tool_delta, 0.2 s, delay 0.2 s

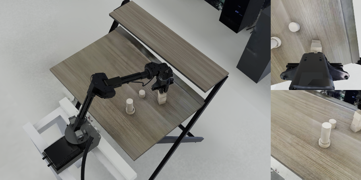R 113 1175 756, 3 100 0, 93 -2 37, 7. Camera 1283, -1 84 54, 100 1 0

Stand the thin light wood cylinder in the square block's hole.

R500500504501500500493
